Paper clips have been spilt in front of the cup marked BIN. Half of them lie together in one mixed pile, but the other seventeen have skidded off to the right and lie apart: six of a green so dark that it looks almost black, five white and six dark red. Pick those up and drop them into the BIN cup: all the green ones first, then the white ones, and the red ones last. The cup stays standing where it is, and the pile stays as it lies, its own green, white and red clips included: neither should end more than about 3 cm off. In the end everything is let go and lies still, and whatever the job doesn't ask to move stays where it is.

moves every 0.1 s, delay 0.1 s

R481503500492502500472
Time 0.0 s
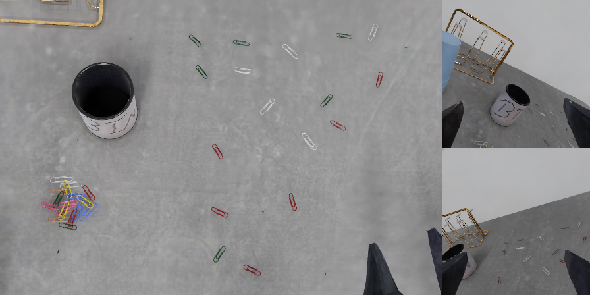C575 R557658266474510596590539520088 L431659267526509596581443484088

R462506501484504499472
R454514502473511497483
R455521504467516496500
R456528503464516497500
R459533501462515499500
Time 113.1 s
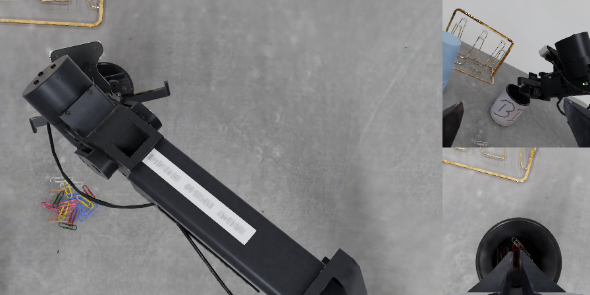C575 R467687320486579560597498525006 L431659267526509596581443484088

R502499501
R502500501
R502500501
R502500501
R502500501
R502500501
R502500501
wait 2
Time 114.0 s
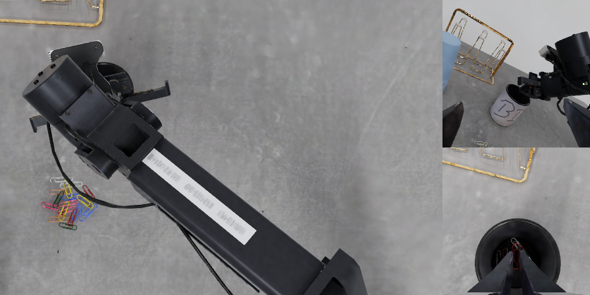C575 R467687320486578560597498525006 L431659267526509596581443484088

hold
R501498500500500500540
R501496500501500500540
R515492493501500501540
R530487487502500501526
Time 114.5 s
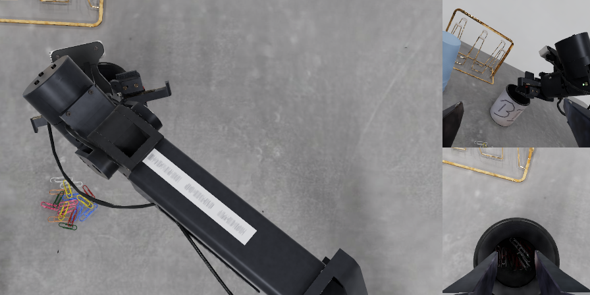C575 R468687319487579560597497525040 L431659267526509596581443484088

R543477481504499502513
R551472479505499503505
R554472476505498503500
R554473474506498503500
R554477473506498503500
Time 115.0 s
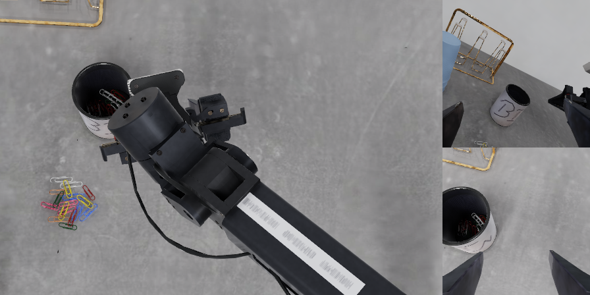C575 R492677308487576564597497524059 L431659267526509596581443484088

R555479473506497503500
R556483473505497502500
R557485472506497502500
R557491472505497502500
R557495472505497502500
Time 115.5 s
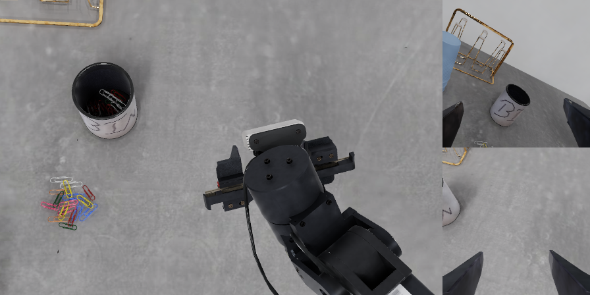C575 R522670295484570570597498524059 L431659267526509596581443484088

R554502472505497502500
R553506473504497501500
R537507480503496501500
R522505486503496501500
R510503491502496501500
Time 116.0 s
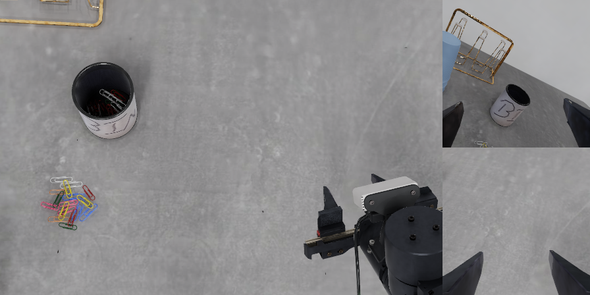C575 R547672283484566574597498523059 L431659267526509596581443484088

R506500495502497501500
R501498498502497501500
R498497499501497501500
R497496500502498501500
R497496500
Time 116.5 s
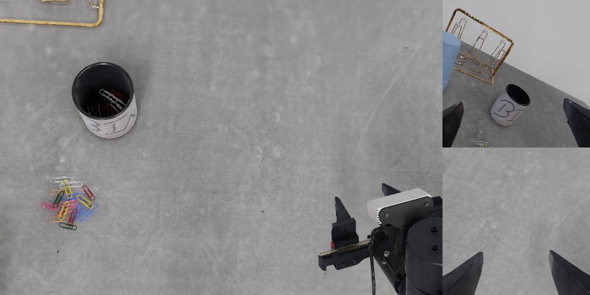C575 R550674281482566573597498525059 L431659267526509596581443484088

R497496500
R497496500
R497496500
R498496500
R498496500
R498496500
R498496500
R498496500
R498496500
R498496500
R498496500
R498497501
R498498501
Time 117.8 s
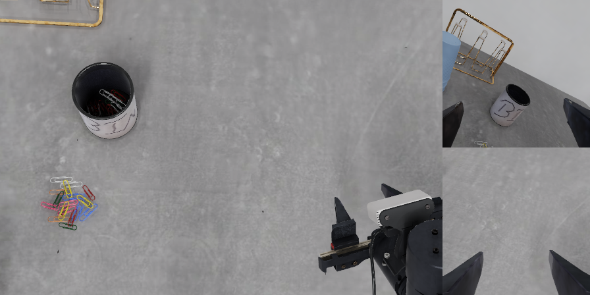C575 R550673281482565574597498525059 L431659267526509596581443484088

R498498500
hold
hold
hold
hold
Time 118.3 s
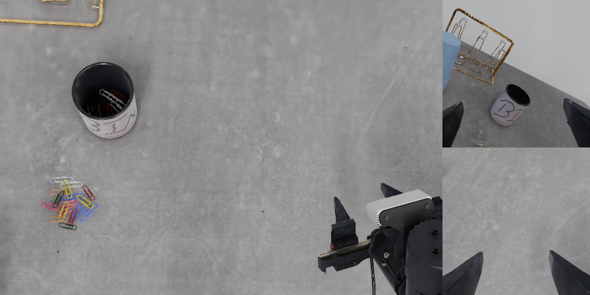C575 R550673281481564574597498526059 L431659267526509596581443484088

hold
hold
hold
hold
hold
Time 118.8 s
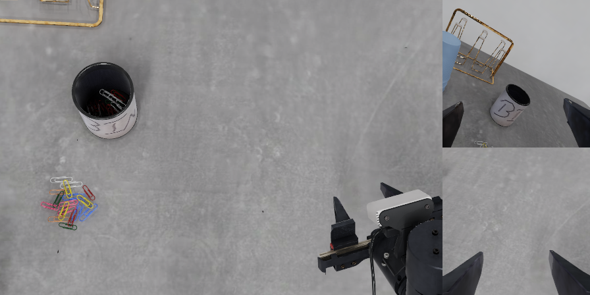C575 R549673281481564574597498526059 L431659267526509596581443484088

hold
hold
hold
hold
hold
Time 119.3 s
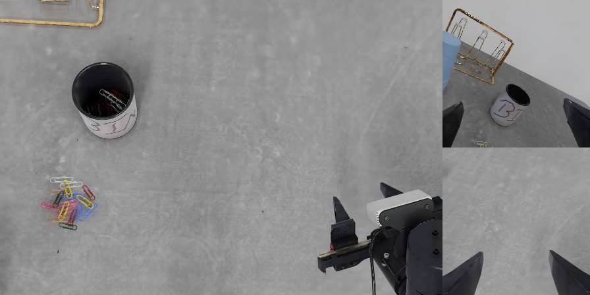C575 R549673281481564574597498526059 L431659267526509596581443484088

done
